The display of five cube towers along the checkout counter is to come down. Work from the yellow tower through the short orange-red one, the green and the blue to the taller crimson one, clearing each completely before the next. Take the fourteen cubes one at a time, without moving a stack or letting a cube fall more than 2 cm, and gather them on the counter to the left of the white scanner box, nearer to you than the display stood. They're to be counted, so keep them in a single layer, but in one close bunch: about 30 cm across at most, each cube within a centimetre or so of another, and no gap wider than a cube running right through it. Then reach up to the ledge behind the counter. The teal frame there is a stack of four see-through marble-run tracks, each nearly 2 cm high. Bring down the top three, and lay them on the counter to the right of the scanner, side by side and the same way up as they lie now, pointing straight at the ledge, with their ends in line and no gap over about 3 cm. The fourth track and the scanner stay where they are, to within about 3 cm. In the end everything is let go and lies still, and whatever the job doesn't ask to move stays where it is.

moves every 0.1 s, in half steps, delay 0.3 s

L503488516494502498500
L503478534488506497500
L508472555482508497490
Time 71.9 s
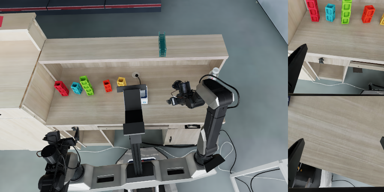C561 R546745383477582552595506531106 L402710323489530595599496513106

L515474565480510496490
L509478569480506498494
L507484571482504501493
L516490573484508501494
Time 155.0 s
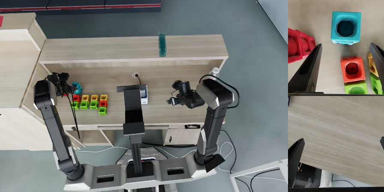C561 R546745383477582552595506531106 L375753412510577564599501484064

L503522518
L504520520
L505520514
L503518512
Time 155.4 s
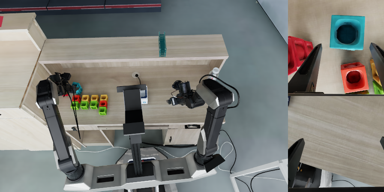C561 R546745383477582552595506531106 L376757416510577563599500484064

L501514512
L501514510
L503514510
L503512510
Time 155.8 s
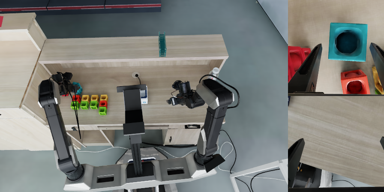C561 R546745383477582552595506531106 L376761419510577563599501484064

L502508506500500498466
L502504502500500498466
L500502500500498500479
L500502500500498500486
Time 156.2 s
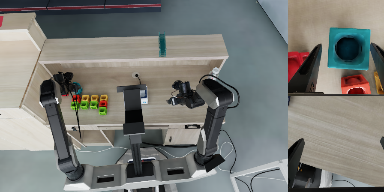C561 R546745383477582552595506531106 L377763421510577564599501484058

L500502500500500500486
L500500502500500500486
hold
L502480496
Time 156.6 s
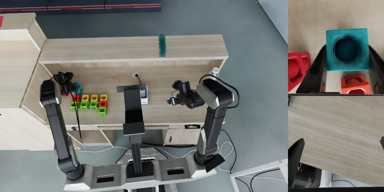C561 R546745383477582552595506531106 L377763421510577564599500484045

L505462492
L512460469502496500490
L520468445502494500490
L523486440
L525498436498496500490
L525500434500494500490
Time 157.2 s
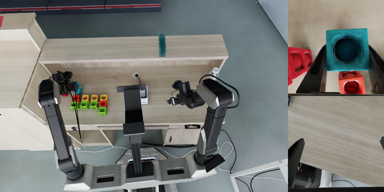C561 R546745383477582552595506531106 L378758417509576565599501486045

L530502424498494500490
L520500449
L520500451500496500490
L520500443502494500490
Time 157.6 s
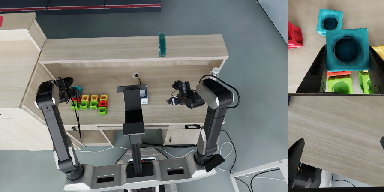C561 R546745383477582552595506531106 L382757405507576564599500490045

L528502424498494500490
L520502447
L520502451498496500490
L522500444502494500490
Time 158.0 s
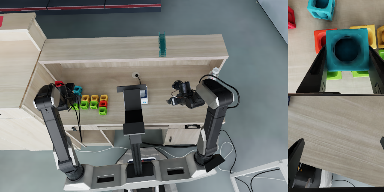C561 R546745383477582552595506531106 L386757394504576565600500493045

L530506424500494500490
L520506449
L512514471
L507520485500498500490
